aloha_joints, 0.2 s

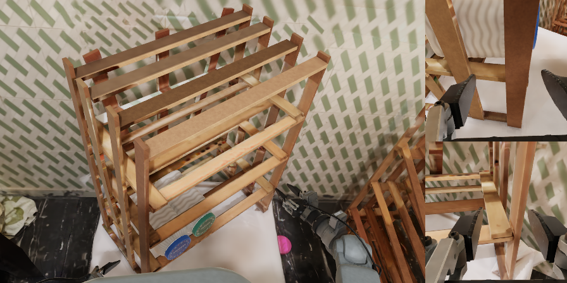R joints -51 53 32 57 28 6 -42, 643 -423 224, 90 36 -25, 38 -93 0, 48. L joints 86 -58 -20 -113 -14 11 25, 400 82 220, 65 -63 -41, -70 -72 0, 66. Camera 12 -1 1171, 66 -16 -74, -12 -99 11
[1.495, -1.015, -0.345, -1.969, -0.252, 0.195, 0.442, 0.65, -0.884, 0.932, 0.558, 0.994, 0.490, 0.100, -0.734, 0.48]

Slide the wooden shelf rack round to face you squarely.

[1.492, -1.012, -0.336, -1.964, -0.251, 0.193, 0.451, 0.65, -0.833, 0.931, 0.542, 0.919, 0.482, 0.121, -0.758, 0.48]
